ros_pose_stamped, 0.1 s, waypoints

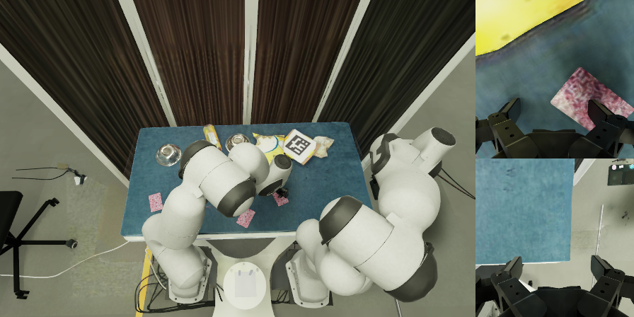R 293 -531 249, 0 0 -100, 6 -100 0, 85. L 333 -106 5, 2 3 -100, -45 -89 -3, 85. Camera -133 39 1189, 48 2 -88, 3 -100 0
right_pose: {position: {x: 0.2929, y: -0.5309, z: 0.2495}, orientation: {x: 1.000, y: 0.029, z: 0.002, w: 0.002}}
right_gripper: {position: 0.0848}
left_pose: {position: {x: 0.3333, y: -0.1059, z: 0.0054}, orientation: {x: -0.973, y: 0.231, z: -0.006, w: 0.015}}
left_gripper: {position: 0.0846}

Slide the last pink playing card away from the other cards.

right_pose: {position: {x: 0.2934, y: -0.5307, z: 0.2500}, orientation: {x: 1.000, y: 0.026, z: 0.001, w: 0.001}}
left_pose: {position: {x: 0.3114, y: -0.1435, z: 0.0044}, orientation: {x: -0.973, y: 0.232, z: -0.004, w: 0.016}}
left_gripper: {position: 0.0845}
